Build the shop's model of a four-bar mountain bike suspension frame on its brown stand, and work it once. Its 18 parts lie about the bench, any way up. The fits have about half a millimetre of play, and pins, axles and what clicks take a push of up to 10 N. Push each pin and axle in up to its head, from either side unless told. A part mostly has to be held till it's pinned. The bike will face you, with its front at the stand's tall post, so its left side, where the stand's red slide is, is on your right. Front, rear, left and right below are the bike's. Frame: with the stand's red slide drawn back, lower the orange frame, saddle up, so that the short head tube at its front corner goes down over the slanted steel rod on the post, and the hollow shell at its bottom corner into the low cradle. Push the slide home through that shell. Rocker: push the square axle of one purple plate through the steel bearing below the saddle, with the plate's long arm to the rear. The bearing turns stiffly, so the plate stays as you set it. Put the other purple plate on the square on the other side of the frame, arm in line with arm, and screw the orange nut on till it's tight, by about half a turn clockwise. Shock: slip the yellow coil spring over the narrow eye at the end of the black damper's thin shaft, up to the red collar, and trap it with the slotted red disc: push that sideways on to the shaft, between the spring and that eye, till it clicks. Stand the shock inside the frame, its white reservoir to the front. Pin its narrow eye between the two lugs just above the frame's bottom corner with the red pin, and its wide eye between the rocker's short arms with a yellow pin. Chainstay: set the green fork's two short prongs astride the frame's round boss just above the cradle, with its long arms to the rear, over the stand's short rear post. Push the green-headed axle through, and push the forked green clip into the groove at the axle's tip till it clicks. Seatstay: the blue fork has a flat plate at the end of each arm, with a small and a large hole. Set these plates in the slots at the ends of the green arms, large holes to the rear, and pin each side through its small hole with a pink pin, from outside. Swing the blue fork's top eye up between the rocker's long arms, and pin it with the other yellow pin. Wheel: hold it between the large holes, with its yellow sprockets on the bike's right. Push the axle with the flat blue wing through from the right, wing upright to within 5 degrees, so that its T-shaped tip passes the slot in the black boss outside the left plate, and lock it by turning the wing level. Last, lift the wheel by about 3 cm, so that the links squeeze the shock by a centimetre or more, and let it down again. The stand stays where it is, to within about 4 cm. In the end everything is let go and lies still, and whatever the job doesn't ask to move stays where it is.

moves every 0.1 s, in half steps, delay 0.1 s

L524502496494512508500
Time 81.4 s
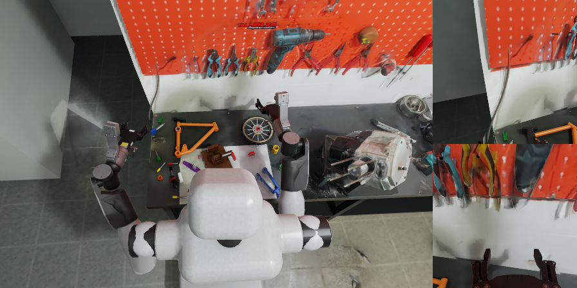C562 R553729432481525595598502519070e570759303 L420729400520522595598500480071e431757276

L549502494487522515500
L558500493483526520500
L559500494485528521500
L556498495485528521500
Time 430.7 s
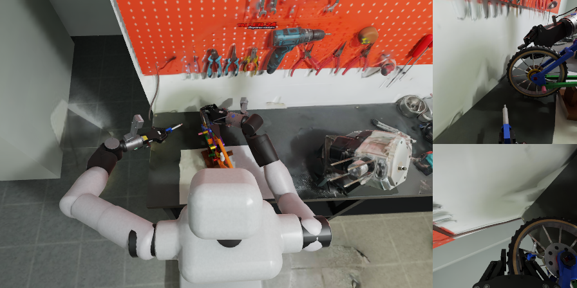C562 R484750431421536549516590460019e567748327 L446772417581530551554497416009e392710315

L566480487504520493492e514518511
L540488492502512494492
L532492493503510497492
L532490493503512497492
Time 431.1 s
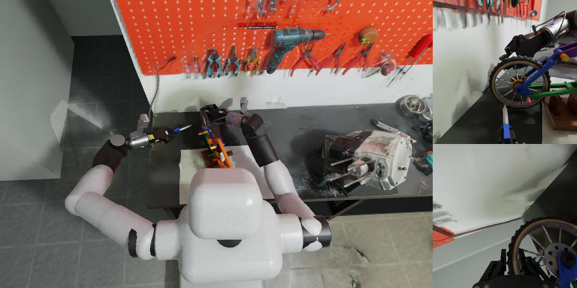C562 R484750431421536549516590460019e567748327 L456769415587526543545497411009e394713317

L533490491503512497492
L525490498503508497492
L521492497503506497492
L517492498501506498492
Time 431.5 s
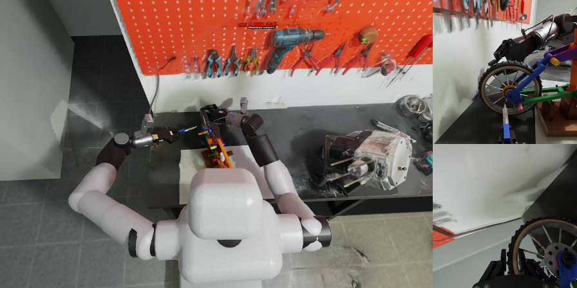C562 R484750431421536549516590460019e567748327 L461768414590523537538497408009e395713319

L515494497
L514494499501504498492
L514494496501506498492
L514494499501506498492
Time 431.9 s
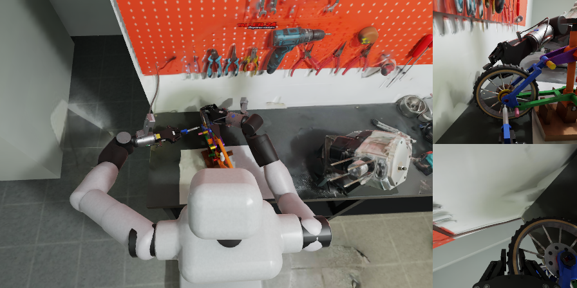C562 R484750431421536549516590460019e567748327 L464767412592522533535497406009e396714320

L507494501
L503496503
hold
hold
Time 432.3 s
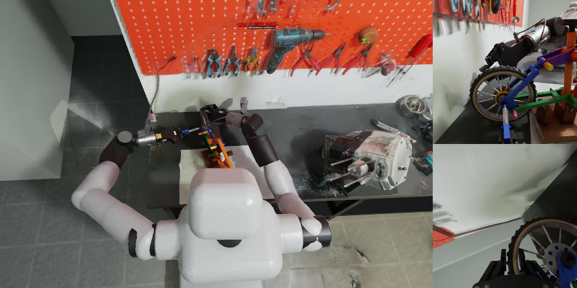C562 R484750431421536549516590460019e567748327 L465767413592522532534498406009e397714321

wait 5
L500498503500502500492
L502496507500504500492
L504498508
L505500504
L504502501
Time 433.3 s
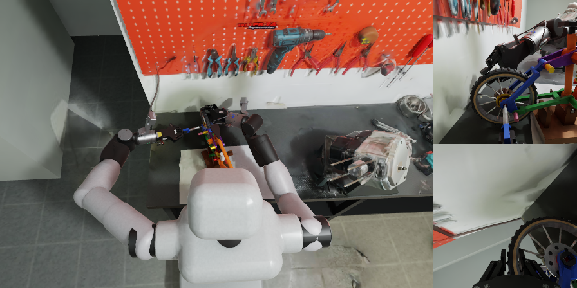C562 R484750431421536549516590460019e567748327 L466766414593521531532498405009e398714322

L504502501
L507500501
L506500502
L509502502
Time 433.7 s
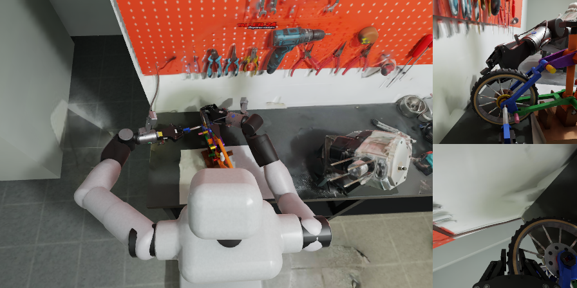C562 R484750431421536549516590460019e567748327 L466766414593521531532498405009e398714323

L512502502
L512500502
L512500502
L512500502
